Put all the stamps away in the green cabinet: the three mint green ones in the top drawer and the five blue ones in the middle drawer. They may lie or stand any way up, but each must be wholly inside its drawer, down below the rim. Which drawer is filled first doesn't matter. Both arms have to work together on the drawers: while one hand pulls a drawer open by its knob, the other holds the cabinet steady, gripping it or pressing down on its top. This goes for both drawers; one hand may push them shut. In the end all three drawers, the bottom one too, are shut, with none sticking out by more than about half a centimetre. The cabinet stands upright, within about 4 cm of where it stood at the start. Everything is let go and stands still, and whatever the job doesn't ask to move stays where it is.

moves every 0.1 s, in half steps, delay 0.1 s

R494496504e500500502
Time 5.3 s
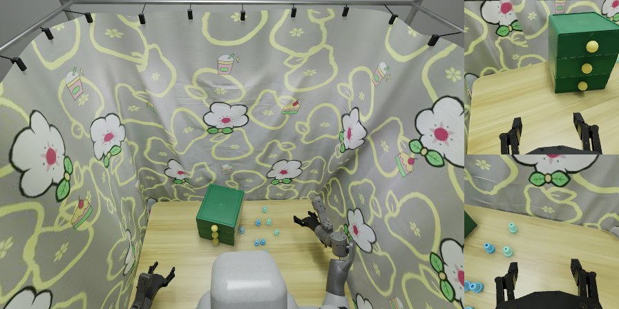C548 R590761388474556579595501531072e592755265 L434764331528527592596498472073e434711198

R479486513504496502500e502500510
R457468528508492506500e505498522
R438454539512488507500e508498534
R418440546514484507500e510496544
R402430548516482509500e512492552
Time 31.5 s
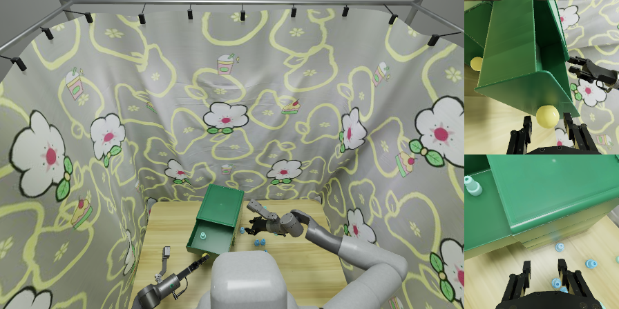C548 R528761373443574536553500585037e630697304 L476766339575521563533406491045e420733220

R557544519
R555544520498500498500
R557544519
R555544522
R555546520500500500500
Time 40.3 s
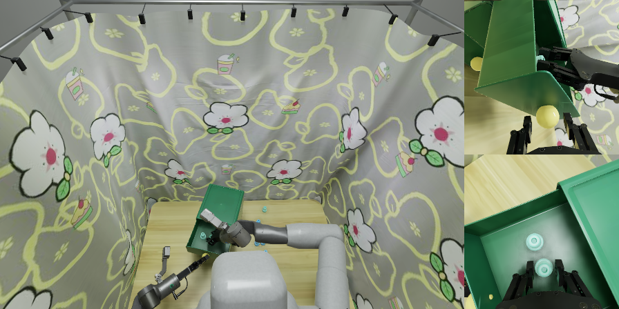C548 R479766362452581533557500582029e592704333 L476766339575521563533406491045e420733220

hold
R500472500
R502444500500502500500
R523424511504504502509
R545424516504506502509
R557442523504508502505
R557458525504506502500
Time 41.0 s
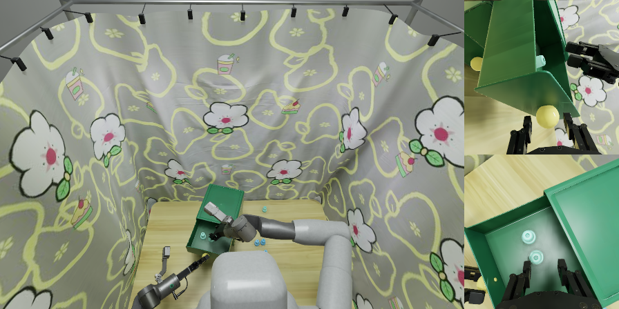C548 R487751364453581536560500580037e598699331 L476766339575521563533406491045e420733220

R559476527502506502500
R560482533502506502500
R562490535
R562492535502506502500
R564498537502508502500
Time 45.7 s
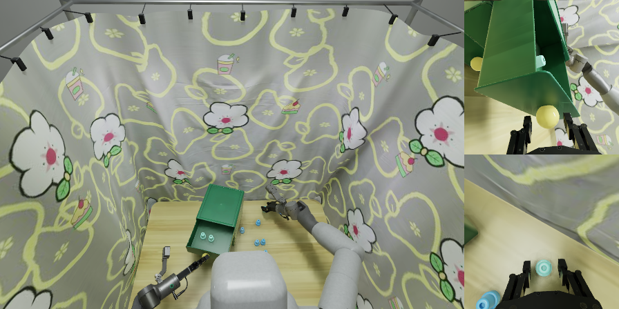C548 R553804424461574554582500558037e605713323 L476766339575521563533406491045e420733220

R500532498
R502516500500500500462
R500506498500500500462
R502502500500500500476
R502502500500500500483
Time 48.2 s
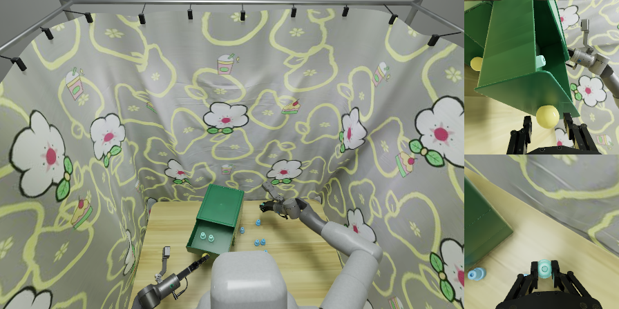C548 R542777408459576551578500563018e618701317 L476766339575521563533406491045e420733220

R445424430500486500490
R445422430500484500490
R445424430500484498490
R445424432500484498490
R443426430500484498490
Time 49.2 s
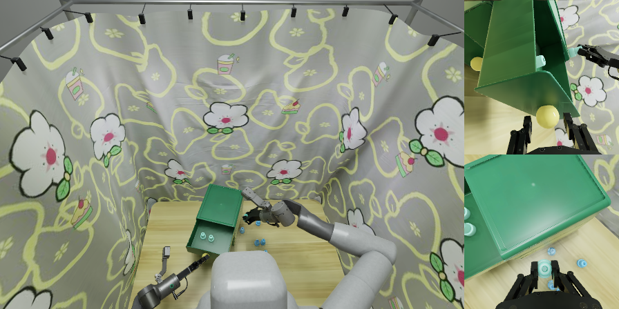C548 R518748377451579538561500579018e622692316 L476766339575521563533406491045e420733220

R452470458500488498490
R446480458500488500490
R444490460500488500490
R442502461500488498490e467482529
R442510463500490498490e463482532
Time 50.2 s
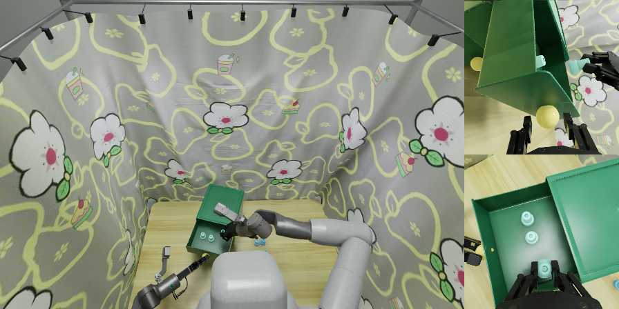C548 R492752359447581527546500589018e607691328 L476766339575521563533406491045e420733220

R481528489500496500490
R480536493
R479540485496496500490
R488522493
R496518500
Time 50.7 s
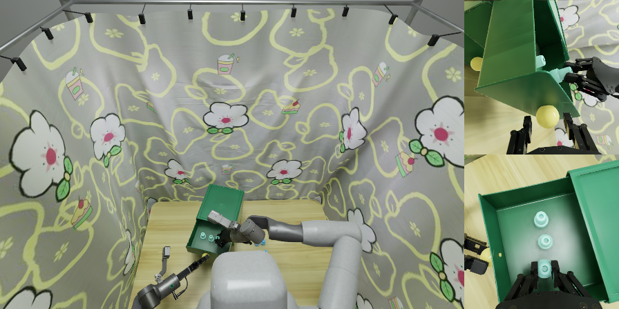C548 R488759356447581525543500590018e603695330 L476766339575521563533406491045e420733220

R496520500
R498524498500498500490
R498518498
R498516498
R496514498
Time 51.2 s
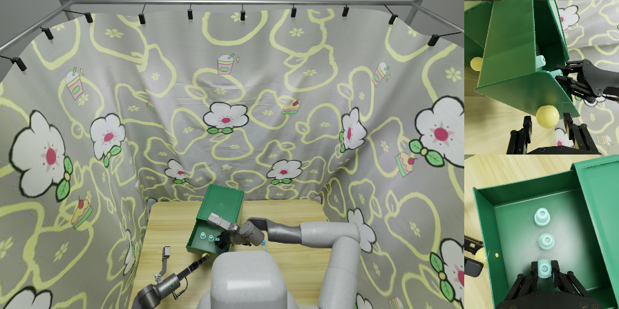C548 R488763356447581525542500591018e602697330 L476766339575521563533406491045e420733220

R496514498
R498514500
R498510500498498500514
R498504500498500500513
R498502502500500500510
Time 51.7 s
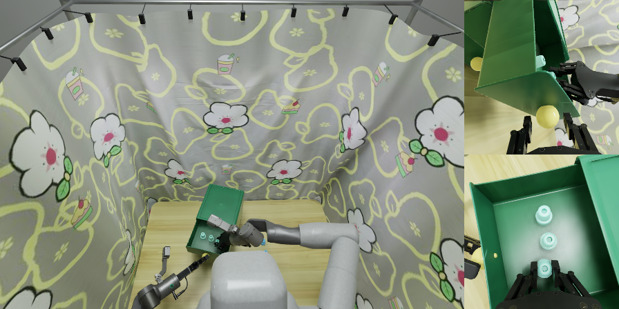C548 R487766356447581524542500591028e602698330 L476766339575521563533406491045e420733220

hold
hold
hold
R500474500502502500500
R500450500
R505436520504506506471
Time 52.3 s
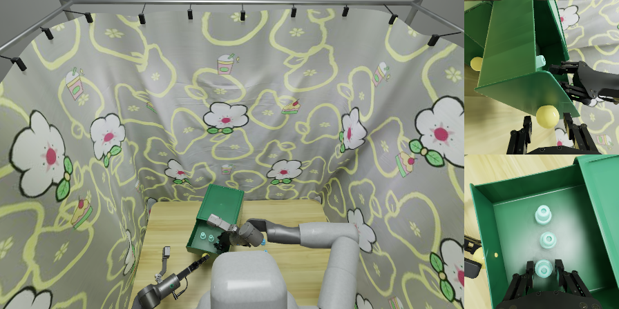C548 R487762355447581524542500591029e602697330 L476766339575521563533406491045e420734220

R516438539506510508471
R513458531504508506484
R513468533502508504500 L505500518
R520470543502510506500 L508500534
R525470559504512506500 L514498549
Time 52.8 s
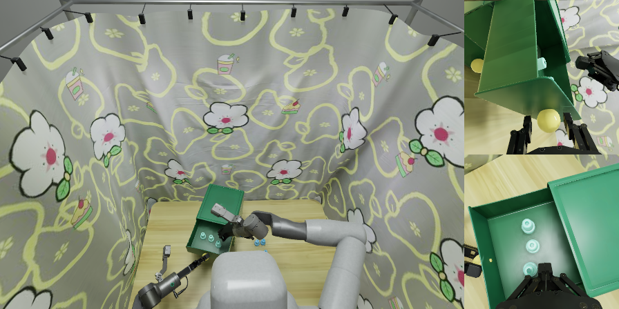C548 R492751366445577532550500586000e606693328 L477766343574521563534406492045e420737225

R525476561504512506500 L517498559
R527482563504510506500 L519496565
R529486563504510506500 L519496565
R527494563504512506500 L519496563
R525498559504512506500 L517496559
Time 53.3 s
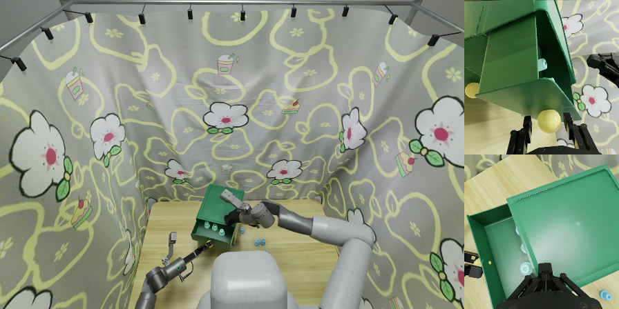C548 R498748381445573540558500582000e610692326 L481766359574521563534406492045e421746238

R518502535502508504500 L512498540
R511510522502506504500 L511498534
R507516518502504504500 L511500534
R509520516500504502500 L509498532
R509516514500504502500 L509498526
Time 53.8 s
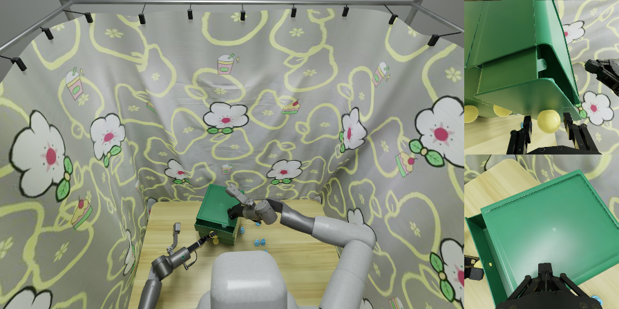C548 R501750387445571543561500579000e611694325 L484766367575521563534406491045e422750246

R504508508 L507498516
R502504502 L507498512
L505500514
L505500514
L505500512
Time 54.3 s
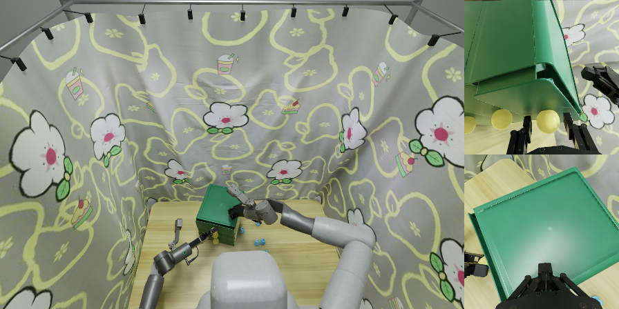C548 R501751387445571544562500578000e611694325 L484766371575521563534406491045e423751250

L507500512
L507500512
L504500510
L504500504
hold
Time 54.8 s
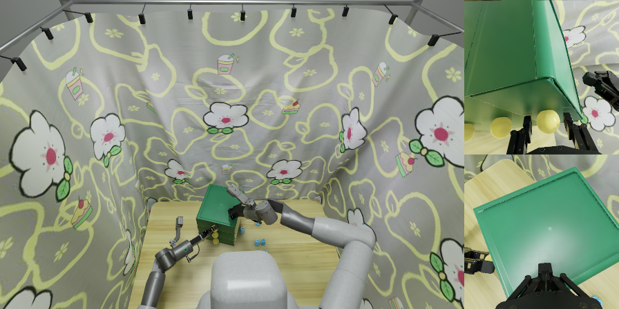C548 R501751387445571544562500578000e611694325 L485766373575521563534406491045e423751251

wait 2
L487496487
L469492473
L461508468
L465522468
L473542473
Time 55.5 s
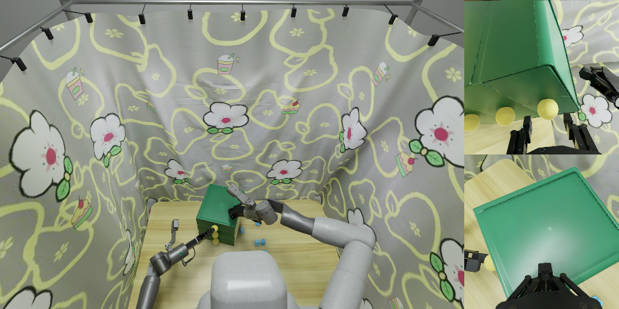C548 R501751387445571544562500578000e611694325 L480766367575520563533406490045e421750248

L477552479
L485536487
L494532490
L496534494
L496536494
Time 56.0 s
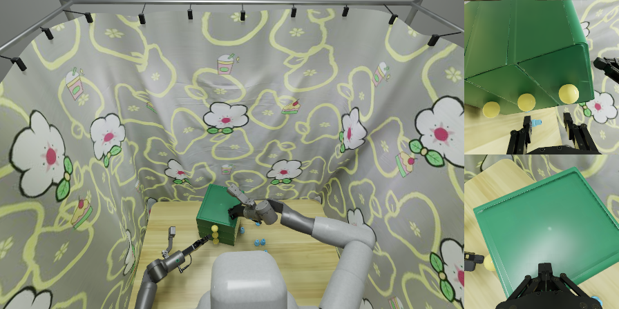C548 R501751387445571544562500578000e611694325 L476777364575520563533406491045e420748245

L496528496
L498516498
L500510502
L504510504
L504512504
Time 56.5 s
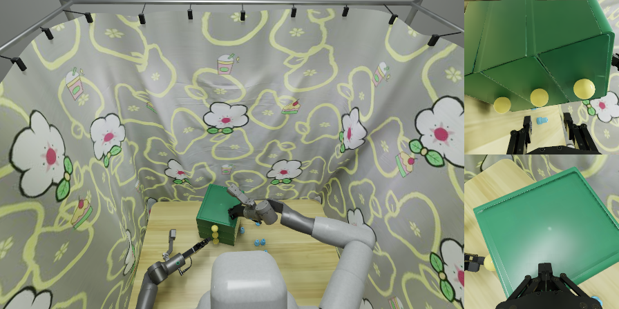C548 R501751387445571544562500578000e611694325 L476780364575521563534406491045e420748245

L506510504
L506510506
L506510506
L502506504
hold
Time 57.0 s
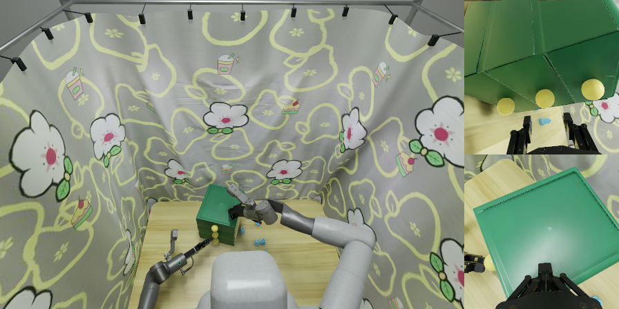C548 R501751387445571544562500578000e611695325 L478783365575521563533406491046e421749247

hold
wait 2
R500510500 L512504509
R500522500 L525508519
R502528500 L531508525
R500524498 L531508527
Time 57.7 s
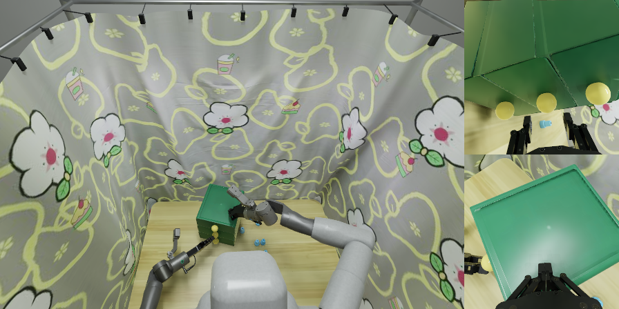C548 R501754388445570544562500578000e611695325 L482784368575521563533406491046e423751249

R498516498 L525506523
R498512498 L519504517
R500510498 L508502510500498500460
R500510496 L504500502500498500460
R500510496 L502500498500500500468
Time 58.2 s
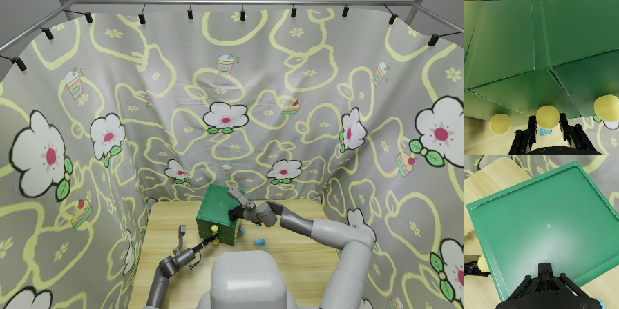C548 R501755388444570545562500578000e611696325 L486785372574520564533406491031e425753252

R502510496 L500502498500500502470
R502510496 L500502498500500502470
R502510496 L500502498500500500470
R502510496 L495502480
R502510496 L490502462
R502510496 L486502445
R502510496 L483502435
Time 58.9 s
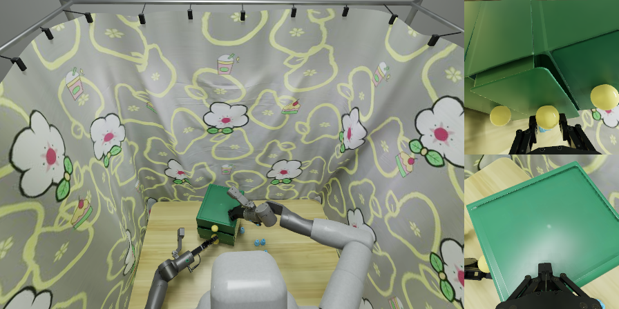C548 R501755388444570545562500578000e611696325 L484785366574520564533406491031e424751247

R502510496 L483502431
R502510496 L483502429
R502510496 L483502429
R502510496 L483502431
R502510496 L483502431
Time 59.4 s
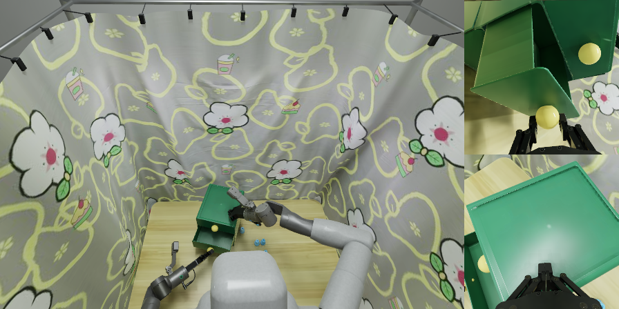C548 R501755388444570545562500578000e611696325 L479785347574520564533406491031e420743232

R502510496 L485502435
R502510496 L490502456
R502510496 L492502464
R502510496 L492502462
R502510496 L492502464
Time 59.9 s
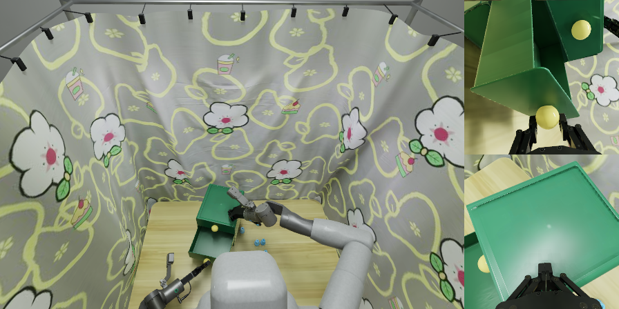C548 R501755388444570545562500578000e611696325 L477785338574520564533406491031e418737225

R502510496 L495502476
R502510496 L497502488498502502516
R502510496 L500502494498502502516
R502502496 L500502496498500500513
R502494496 L498500496
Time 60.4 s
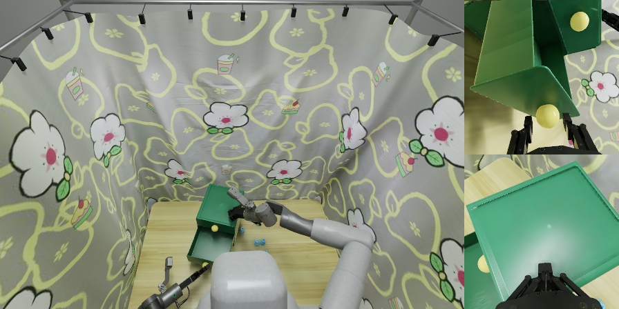C548 R501755388444570545562500578000e611696325 L476785335574521564533406491045e418734222

R502490496
R500486498
R498482502
R498480502
R498480502
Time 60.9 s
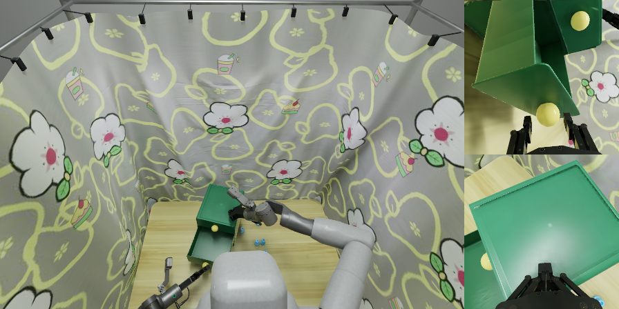C548 R501754387445571544562500578000e611695325 L476785335574521564533406492045e418734222

R498484502
R500490502
R500494500
R498494500
R498494500
R498494500
R498494500
R498494500
R498494500
hold
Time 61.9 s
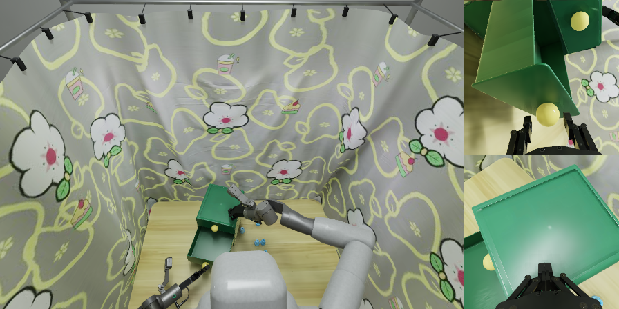C548 R501752387445571544562500578000e612694324 L476785335574521564533406492045e418734222

hold
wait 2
R522494491
R541488480
R555488476500502498538
R557490473500500498538
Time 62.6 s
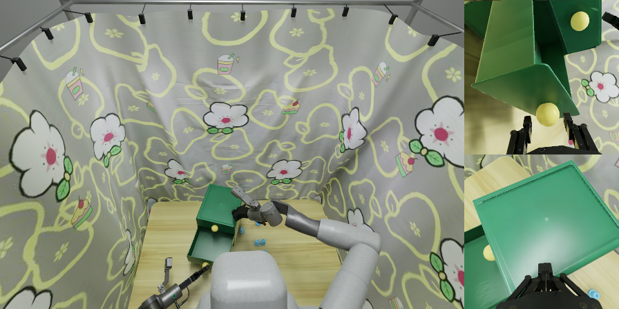C548 R508750384445571544562500578009e617693320 L476785335574521564533406492045e418734222

R557502471500500500528
R557514471500502500509
R551530470
R549538472498500498500
R545546472
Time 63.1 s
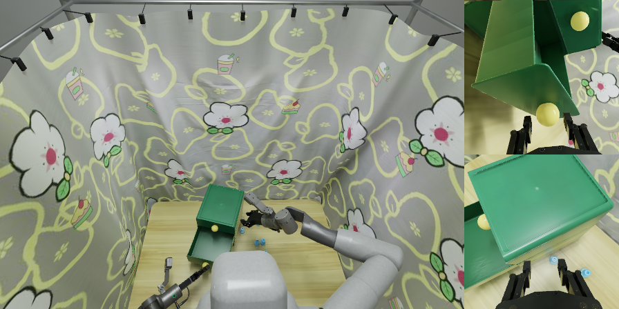C548 R522754377446571544562499578037e627692309 L476785335574521564533406492045e418734222

R541550472
R539554470
R539556472496500498500
R537556474
R535556474
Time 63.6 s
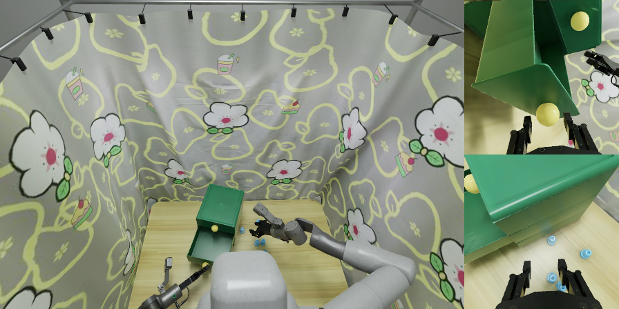C548 R531766371446572544562499578037e632694301 L476785335574521564533406492045e418734222

R535560474
R533560475496502498500
R535560474
R533558477
R535562476
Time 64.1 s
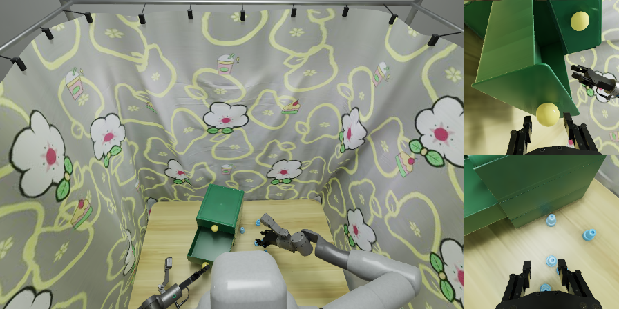C548 R539780366447573543562499578037e634696296 L476785335574521564533406492045e418734222

R533562477496500498500
R521540483
R516534489
R516538489
R517544485
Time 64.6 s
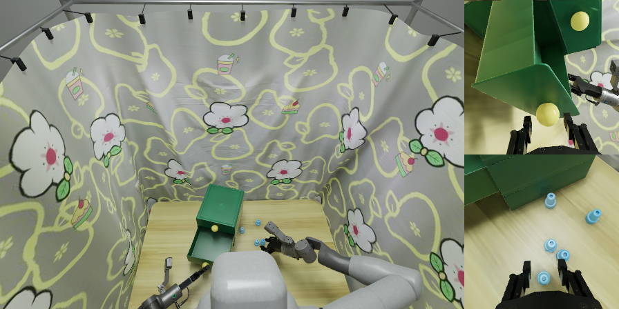C548 R545791362447574543563500578037e635697294 L476785335574521564533406492045e418734222

R510526490
R506520494
R504522496
R504524494
R502520496
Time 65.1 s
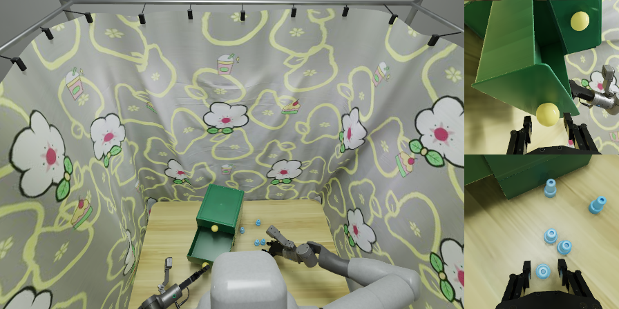C548 R547796361447574542563500578037e634699294 L476785335574521564533406492045e418734222

R502518496
R504518496
R504518496
R504516496
R502510498
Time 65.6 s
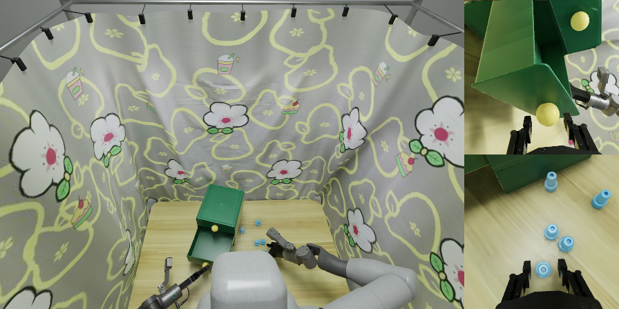C548 R547800360447574542563500578037e634700295 L476785335574521564533406492045e418734222

R500506498
hold
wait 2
R502520496
R502536496500500498500
R502538494
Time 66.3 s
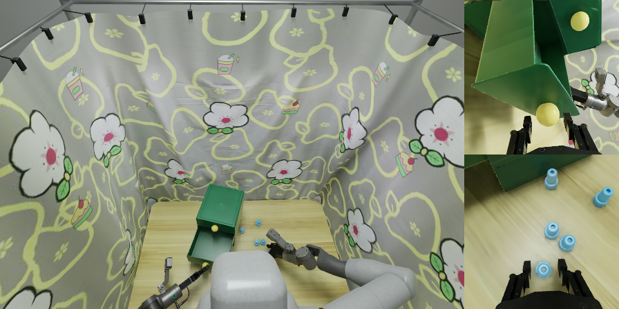C548 R547804360448574542563500578037e633702296 L476785335574521564533406492045e418734222

R500532496
R502520498498500500462
R502508498498500500462
R500500500500500500477
R500500500500500500483
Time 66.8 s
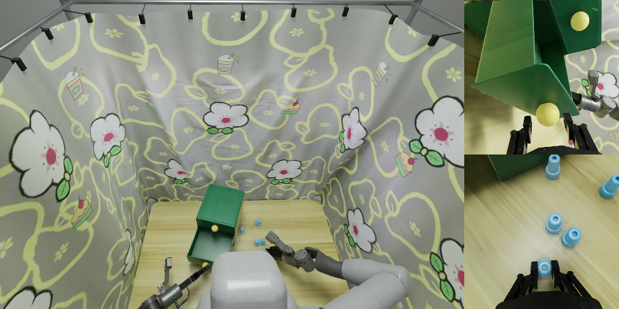C548 R548808360448575542563500578018e632703297 L476785335574521564533406492045e418734222

R500500500500500500483
R500500500500500500483
R498468500
R496438500
R482406505
R472394503
R478430507
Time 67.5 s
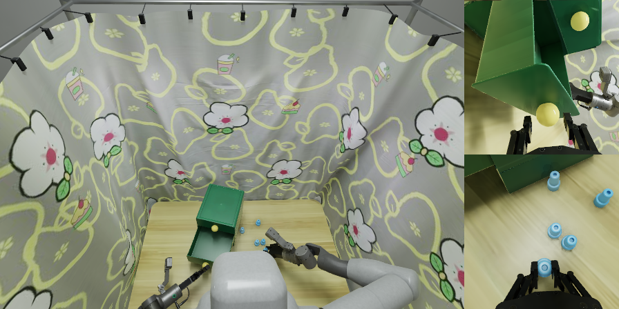C548 R545792359448575541563501578018e634699294 L476785335574521564533406492045e418734222

R494476506
hold
hold
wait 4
R476482497
R454466496500496500490
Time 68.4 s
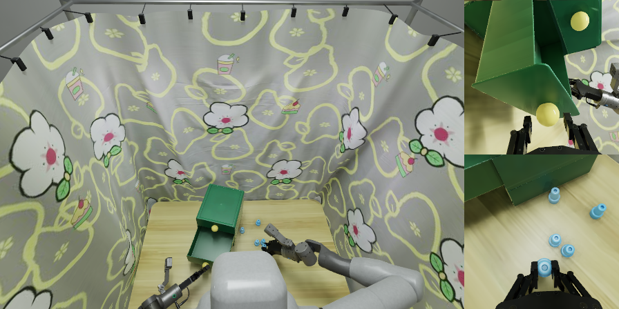C548 R542787359449575541563500578018e634697296 L476785335574521564533406492045e418734222

R424444497502492502490
R412436498502492500490
R404432494502490502490
R408434496502490502490
R424446497502492502490
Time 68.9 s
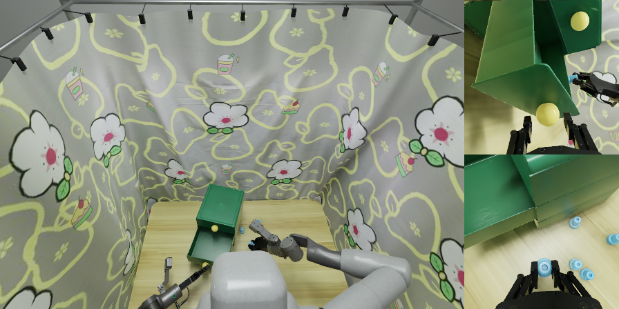C548 R523774358446575538558500581018e629698304 L476785335574521564533406492045e418734222

R434452499502494502490
R438464497502494500490
R434468499502492500490
R434482499500494502490
R434490503502494502490
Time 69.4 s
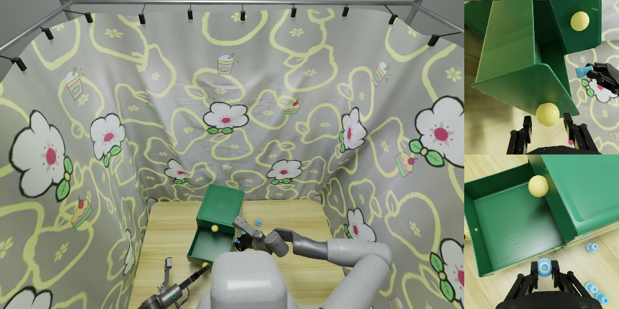C548 R506766357444575536554500584018e620700315 L476785335574521564533406492045e418734222

R432498499500494500490
R432500499500494500490
R432504499500494500490
R434508499500494500490
R434510501
